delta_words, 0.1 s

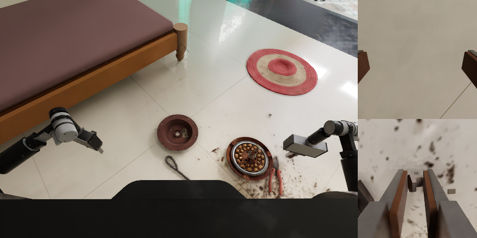R 573 846 315, 0 100 0, 95 0 -30, 12. L -411 777 326, 0 100 -1, 92 0 -38, 73. Base. Camera 878, 0 84 54, 100 0 0

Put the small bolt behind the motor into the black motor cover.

R up 22 close 12 L right 0 open 1 B500500500
